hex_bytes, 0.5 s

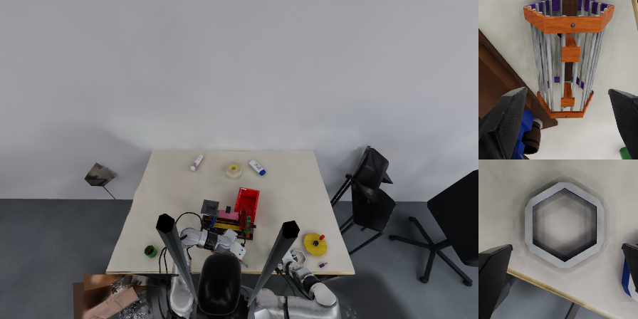R 207 1018 242, -20 86 47, 91 -2 42, 82. L -60 973 288, -17 98 7, -53 -3 -85, 66. Camera 1061, 1 76 65, 100 -1 0

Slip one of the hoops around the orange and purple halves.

8087E597883581881800E80080080080080080031E
